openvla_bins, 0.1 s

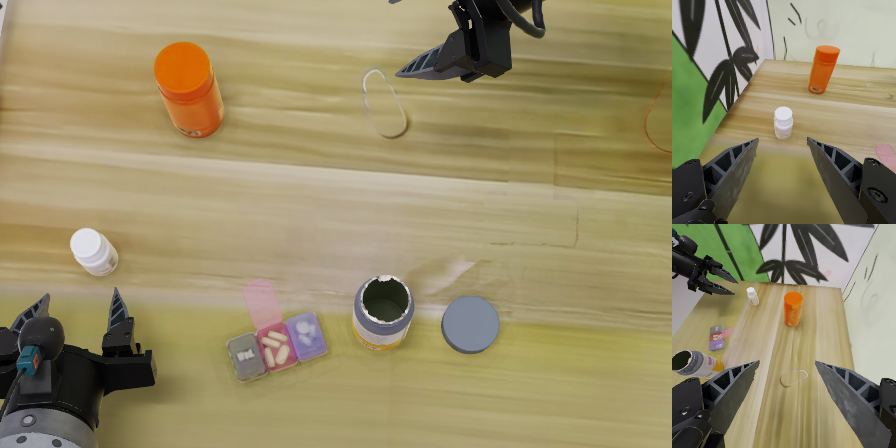R 55 -155 750, -64 26 72, -5 -95 30, 66. L -219 71 799, -7 -59 81, 100 -8 3, 57. Camera 850, 0 -30 -95

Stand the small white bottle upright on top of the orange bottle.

128 128 128 128 128 128 203 128 127 129 128 128 128 174
